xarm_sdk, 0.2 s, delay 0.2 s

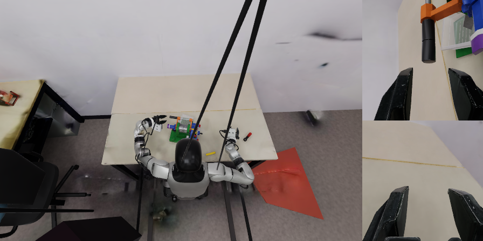R 323 -319 120, 93 -30 -21, -23 -92 33, 38. L 367 151 172, 49 -80 -35, -49 8 -87, 33. Camera -179 24 1119, 49 2 -87, 1 -100 -1
right.set_servo_cartesian([322.7, -318.8, 119.6, 122.4, -67.2, 41.6])
right.set_gripper_position(396)
left.set_servo_cartesian([367.2, 151.1, 171.8, -112.1, -20.5, -140.5])
left.set_gripper_position(338)

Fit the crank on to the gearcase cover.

right.set_servo_cartesian([300.9, -365.4, 88.1, 154.5, -68.5, -4.3])
right.set_gripper_position(395)
left.set_servo_cartesian([367.1, 151.0, 171.7, -112.1, -20.5, -140.6])
left.set_gripper_position(330)
